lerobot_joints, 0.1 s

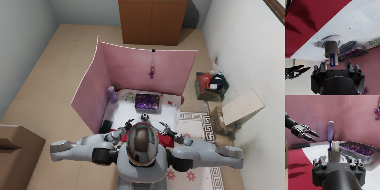R joints -33 12 -63 115 44 33 1, 346 -112 102, 58 80 -18, 81 -58 0, 67. L joints 68 -17 21 -140 137 -16 28, 356 70 127, 69 -53 -50, 67 72 16, 59. Camera -182 -7 1381, 55 3 -83, 6 -100 0
{"right_j1.pos": -33.0, "right_j2.pos": 12.4, "right_j3.pos": -62.6, "right_j4.pos": 114.7, "right_j5.pos": 43.9, "right_j6.pos": 32.5, "right_j7.pos": 0.8, "right_grip.pos": 66, "left_j1.pos": 68.1, "left_j2.pos": -17.2, "left_j3.pos": 21.4, "left_j4.pos": -139.6, "left_j5.pos": 136.9, "left_j6.pos": -16.0, "left_j7.pos": 28.4, "left_grip.pos": 58}

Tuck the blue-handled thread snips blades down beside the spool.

{"done": true}
